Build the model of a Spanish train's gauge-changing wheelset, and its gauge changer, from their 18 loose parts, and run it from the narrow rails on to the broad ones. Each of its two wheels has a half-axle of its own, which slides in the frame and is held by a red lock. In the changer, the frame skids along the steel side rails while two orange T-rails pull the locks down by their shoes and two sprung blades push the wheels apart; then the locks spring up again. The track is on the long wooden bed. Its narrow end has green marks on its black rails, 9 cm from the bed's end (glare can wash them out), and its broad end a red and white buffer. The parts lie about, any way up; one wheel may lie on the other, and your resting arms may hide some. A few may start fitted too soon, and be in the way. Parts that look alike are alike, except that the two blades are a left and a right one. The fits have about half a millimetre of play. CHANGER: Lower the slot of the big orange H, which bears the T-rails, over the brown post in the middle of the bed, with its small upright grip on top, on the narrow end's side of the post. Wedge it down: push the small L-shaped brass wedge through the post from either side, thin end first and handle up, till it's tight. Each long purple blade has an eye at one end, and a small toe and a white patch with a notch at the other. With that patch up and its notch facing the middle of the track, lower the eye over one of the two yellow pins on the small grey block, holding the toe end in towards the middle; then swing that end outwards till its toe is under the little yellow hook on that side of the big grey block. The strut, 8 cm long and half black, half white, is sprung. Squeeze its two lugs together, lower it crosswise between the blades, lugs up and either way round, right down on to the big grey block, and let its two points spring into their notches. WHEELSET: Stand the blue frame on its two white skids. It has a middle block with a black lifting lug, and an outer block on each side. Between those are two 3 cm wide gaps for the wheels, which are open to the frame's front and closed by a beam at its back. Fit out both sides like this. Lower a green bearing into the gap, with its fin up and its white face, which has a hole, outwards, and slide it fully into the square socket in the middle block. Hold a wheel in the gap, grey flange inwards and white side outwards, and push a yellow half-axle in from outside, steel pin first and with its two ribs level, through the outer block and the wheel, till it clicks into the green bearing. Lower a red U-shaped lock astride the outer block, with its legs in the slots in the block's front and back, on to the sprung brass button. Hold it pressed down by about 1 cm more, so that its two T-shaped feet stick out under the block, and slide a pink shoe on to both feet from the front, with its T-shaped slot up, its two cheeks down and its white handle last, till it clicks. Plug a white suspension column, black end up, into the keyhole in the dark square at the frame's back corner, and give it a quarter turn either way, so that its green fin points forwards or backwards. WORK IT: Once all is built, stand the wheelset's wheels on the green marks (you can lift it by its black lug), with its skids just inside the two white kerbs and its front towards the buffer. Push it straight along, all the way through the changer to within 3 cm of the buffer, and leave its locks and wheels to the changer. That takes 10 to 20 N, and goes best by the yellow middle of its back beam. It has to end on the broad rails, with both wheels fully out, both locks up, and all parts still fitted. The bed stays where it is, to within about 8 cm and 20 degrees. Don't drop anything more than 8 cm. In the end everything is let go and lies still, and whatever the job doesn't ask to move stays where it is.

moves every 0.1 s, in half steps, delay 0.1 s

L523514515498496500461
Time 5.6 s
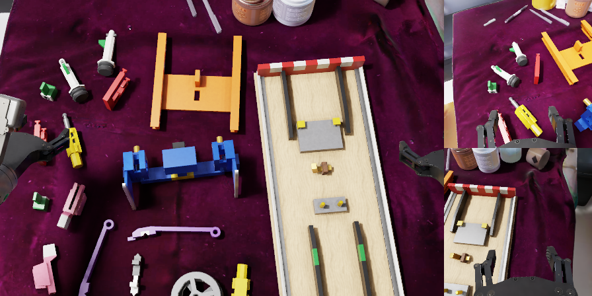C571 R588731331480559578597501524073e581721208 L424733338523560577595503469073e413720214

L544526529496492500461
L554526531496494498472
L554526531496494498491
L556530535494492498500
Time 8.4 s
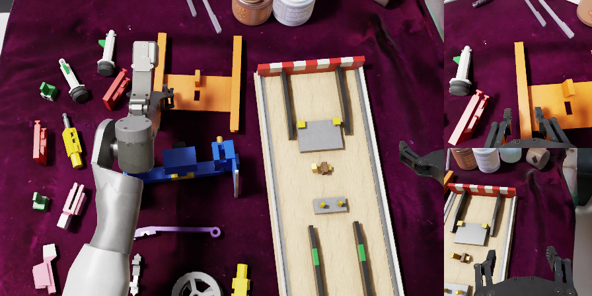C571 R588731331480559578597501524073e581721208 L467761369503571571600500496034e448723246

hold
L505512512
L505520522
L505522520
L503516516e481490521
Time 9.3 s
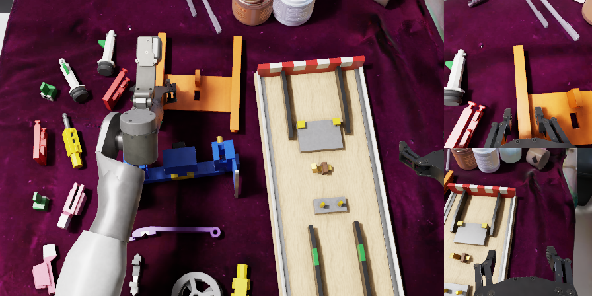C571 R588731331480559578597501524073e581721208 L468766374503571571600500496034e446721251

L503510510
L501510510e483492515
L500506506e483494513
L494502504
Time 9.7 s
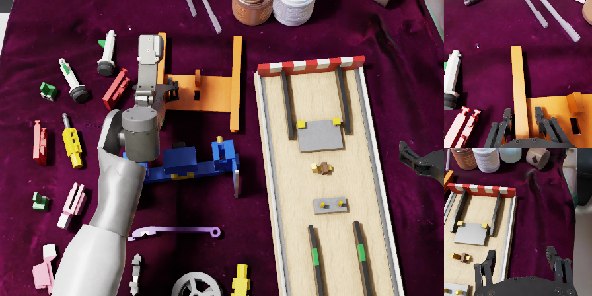C571 R588731331480559578597501524073e581721208 L469768376504571571600499496034e445719253

hold
hold
hold
R500500500500500500460 L502500500500500500467
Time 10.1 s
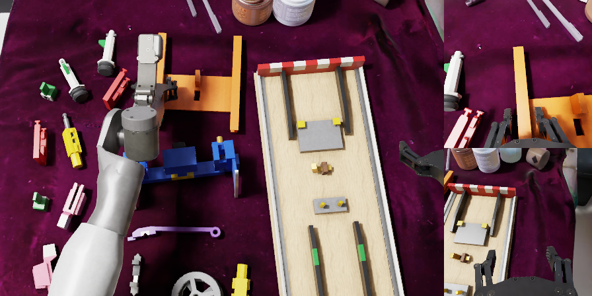C571 R588731331480559578597501524073e581721208 L468768376503571571600500496034e444719254

R500500500500500500460 L502500500500500500467
R500500500500500500463 L500500500500500500479
R500500500500500500482 L500500500500500500485
R500500500500500500493 L500500500500500500484
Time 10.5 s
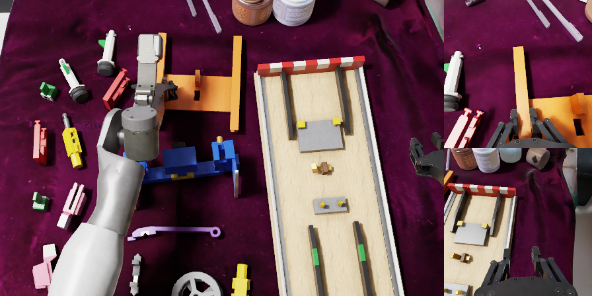C571 R588731331480559578597501524028e581721208 L468768376503571571600500496017e444719254

L502500500500500500484
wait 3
R472490496502486502500 L500472498
R443478490504472504500 L502442498
R457484491504478502500 L504448504
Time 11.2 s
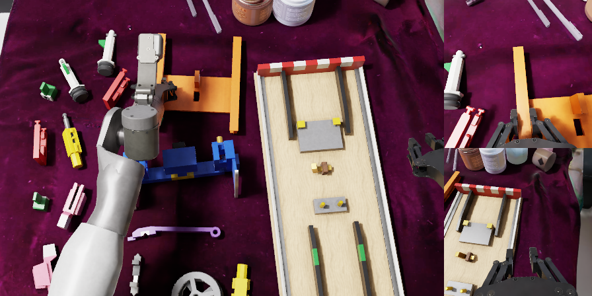C571 R584730331474558577595502530024e582721208 L468766375502572570600501495017e444719254

R465488492504484502500 L510446501
R455486491504480504500 L514436493e496496506
R449482491504476504500 L520420495e497494510
R470488494502486502500 L510444499
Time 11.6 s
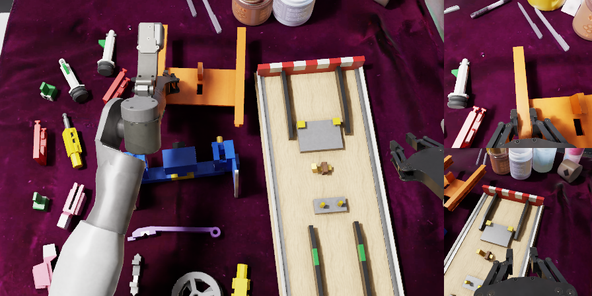C571 R575727329462555574590503544024e585720208 L470755374503572570600500496017e444719254

R462484494502482502500 L514448497502512500490
R439478490504470504500 L517444491500522500490
R455482493504478504500 L510450499502516500490e459486517
R457484493504478504500 L506460500502520502490e441478522
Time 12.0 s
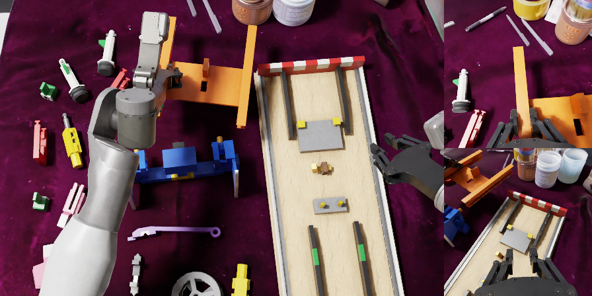C571 R566723327449552569582503558024e589718209 L473745373509572569599500487017e440717257

R439478490506470504500e535482512 L508460498502530504490
R456484495504478502500e537482508 L502466500502522504490
R459488493502480502500 L504468500500524504490
R443480490504472504500 L514464493500532502490e424448529
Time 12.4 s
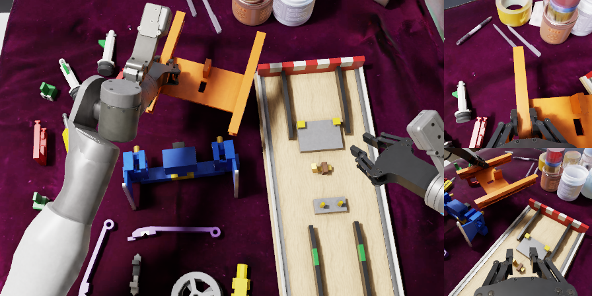C571 R556720325437549561571503571024e594716211 L475739372520572566595501470017e429712261

R455482493504478504500 L502466500502522502490e435454524
R456482495504478504500e533478520 L498468500502522504490
R441478490506472504500e542472527 L514464493500532502490
R459488493504480500500 L502470500502522504490
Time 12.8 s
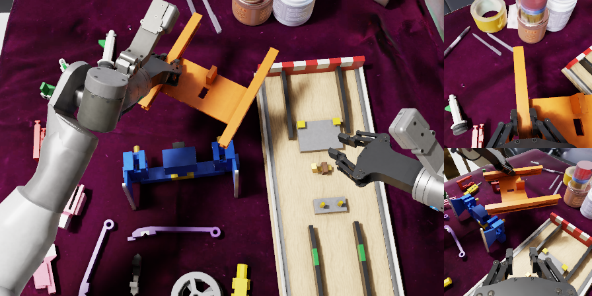C571 R545715323425544550557503582024e598713216 L478733370533573560587501451017e417703265

R455484493504478502500 L502470500502522504490e457440523
R441478488504470504500 L513468491498532502490e452424527
R455482493504478504500e528474532 L500470500500522504490
R458482495504480504500e530470532 L504470500502522504490
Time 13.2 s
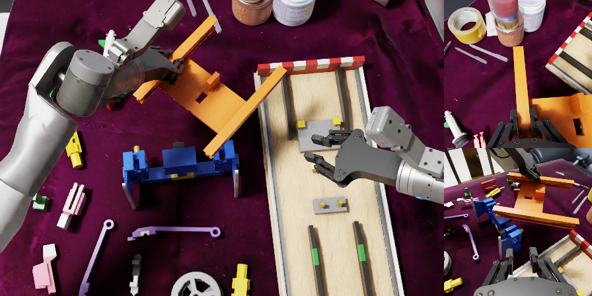C571 R535712321417541537541501591024e601711223 L480728369543574552576502435017e408691270

R449484491504474502500 L519468489500534504490
R464486494504482502500 L519460491500538504490
R490492501 L517462491500538504490
Re526476502 L521468489500538504490
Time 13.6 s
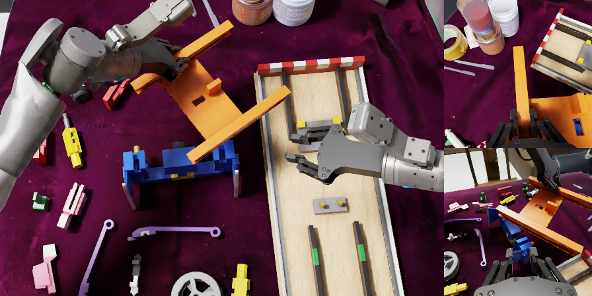C571 R528709320412539528530499596024e605707228 L485722366553575540558502419017e406680274

Re530472502 L525472486500536504490
R502506500 L529478484500538502490
L533482480500538502490
L533488480500538504490
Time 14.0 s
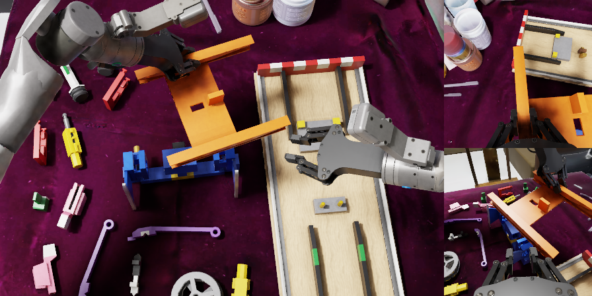C571 R528709320412539527529499596024e608704228 L490718362561576523533503406017e408671279

Re516484503 L537492480500538504490
Re518480503 L535496480500538502490
L535498480498538502490
L535498480498536504490
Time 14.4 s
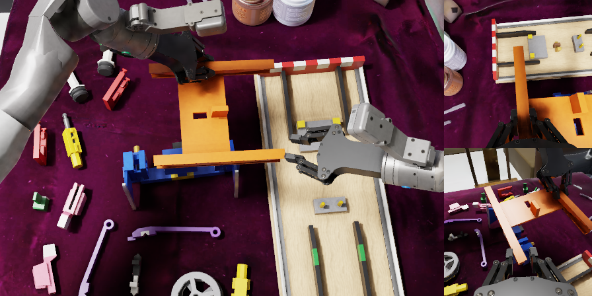C571 R527709320412539527529499596024e610702228 L497717357563577505505503400017e416666284

L535496480498536504490
L537496478498538502490e564470524
Re512486503 L539498478500538502490e570444524
Re512484503 L544500473500520504490
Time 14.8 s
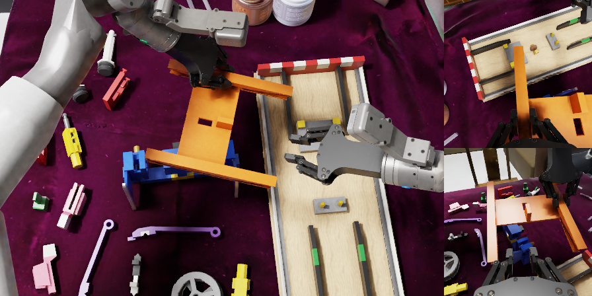C571 R527709320412538527529499596024e610701228 L506716351562577486477501403017e427662289

L542504473502504508490
L550500467
L544498469
L523496483
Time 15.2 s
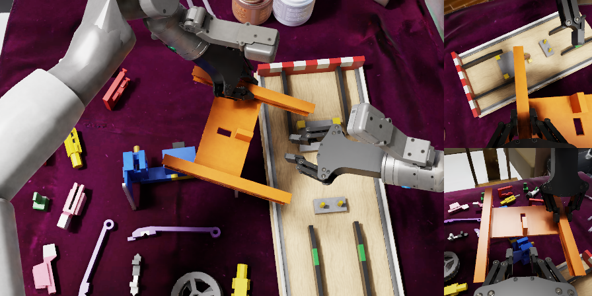C571 R527709320412539527529499596024e612700228 L515717346559579484472501404017e431657290

L521492487e504482502
L525490488e508478501
Re508490503 L521494487
Re508488503 L519494489
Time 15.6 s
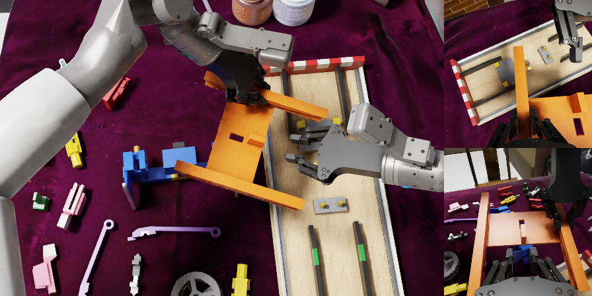C571 R527709320412539527529499596024e612699228 L519716344559579484472501404017e432655290

L517494491
L515496491
L515494491
L515494491e506484500
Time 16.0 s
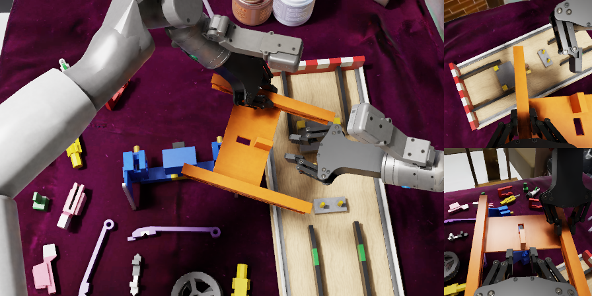C571 R527709320412539527529499596024e613698229 L522716342559579484472501404017e433654290

L515492491e506480500
L506498496
L504498498
L504498498
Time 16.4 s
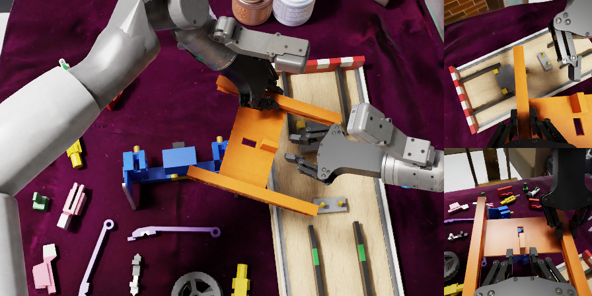C571 R527709320412539527529499596024e613698229 L524715341559579483472501404017e434652291

L502498498
hold
hold
L502498498
L502498498
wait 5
R486510507
R475516512
R473516510500498502500
R478512507
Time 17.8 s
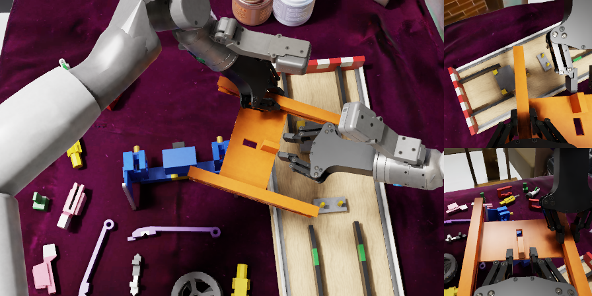C571 R525711321412538527529499596024e611700230 L524715341559579483471501404017e434652291

R482510507
R484506505
R486506505
R486506503
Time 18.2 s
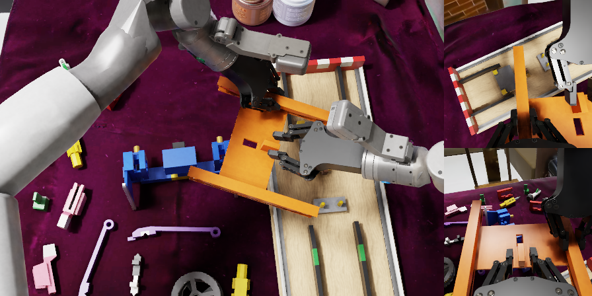C571 R521713323411538527529499596024e609701232 L524715341559579483471501404017e434652291

R486506503
R486506505
R490506505
R496504502
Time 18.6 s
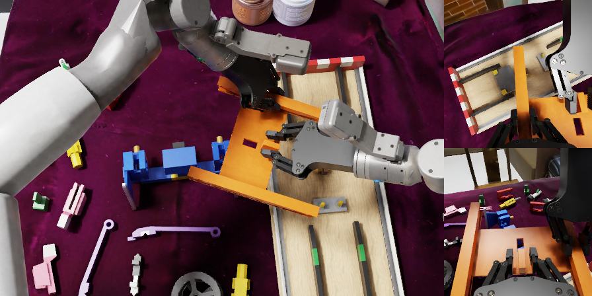C571 R519714323411538527529499596024e608702233 L524715341559579483471501404017e434652291

hold
hold
hold
R500500500500500500476
R500500500500500500476
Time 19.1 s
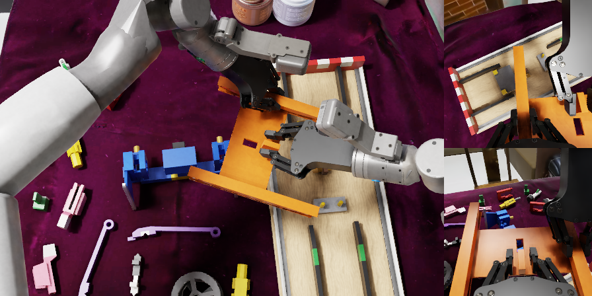C571 R518714324411538527529499596018e608702234 L524715341559579483471501404017e434652291

R500500500500500500488
R500500500500500500492
R500500500500500500492
R500500500500500500492
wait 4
L500500500500500500514
L500500500500500500511
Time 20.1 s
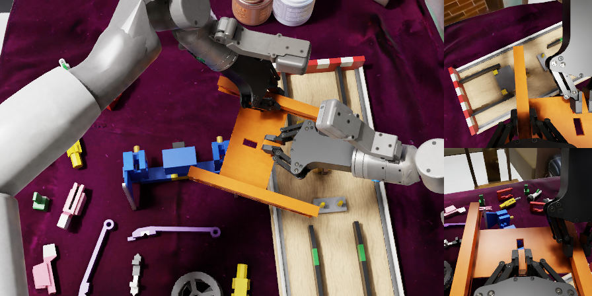C571 R518714324411538527529499596009e608702234 L524715341559579483471501404017e434652291

L500500500500500500509
hold
hold
hold
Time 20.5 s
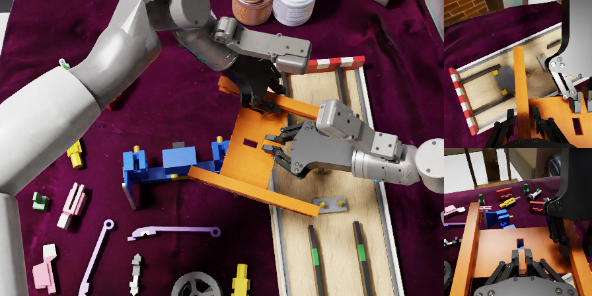C571 R518714324412538527529499596009e608702234 L524714341559579483471501404027e434651290

hold
L494494502
L490488503
L486480505
L484478505
R516520499498508498492 L482474507
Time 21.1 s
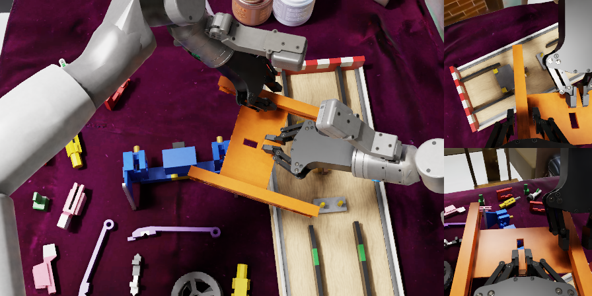C571 R518714324412538527529499596009e608702233 L522712341559579483471501404027e433650290

R534540500498518498492 L480474507
R552542499496526498492 L484476507
R562534498496528498492 L488482507e498474496
R556524499498524498492 L492486504e500476498
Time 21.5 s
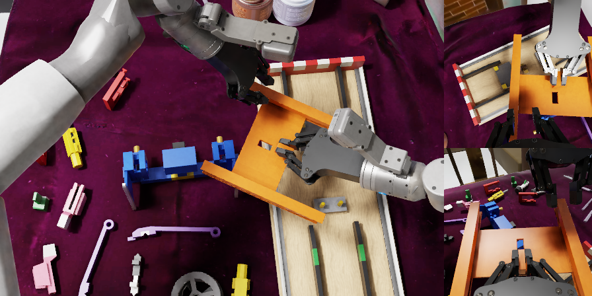C571 R526721324417540538542500591009e610703225 L519707342559579483471501404027e431648290

R556524499498524498492 L490498507
R562524498498528498492 L498500502
R556522497498524498492
R556522497498524498492
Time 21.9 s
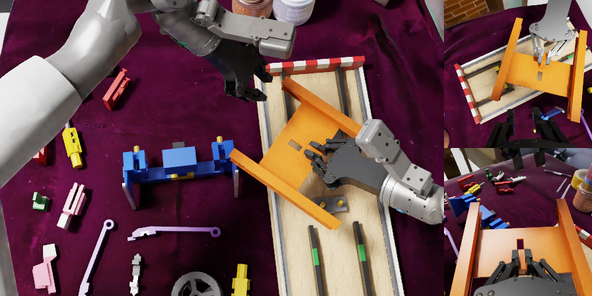C571 R538725325426541553558501581009e611702214 L518706343559579483471501404027e431645289

R562524498498528498492e489506447
R554522497498524498492e487508453 Le506484498
R554522499498524500492 L512526493500494502500e500490498
R564524500498528498492 L519552487500488506500
